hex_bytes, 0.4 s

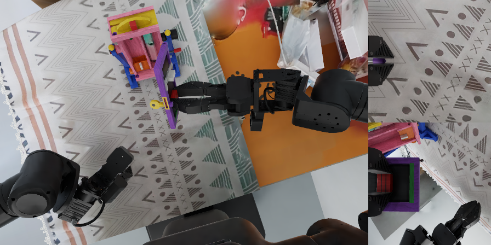R -11 595 59, -98 22 0, -14 -64 -75, 32. L -179 757 -148, 7 100 7, 74 0 -68, 9. Camera 808, 1 100 -1, 100 -1 0

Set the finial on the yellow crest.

7B0780A8184E7CF5B4FFA800800800800800800FFF
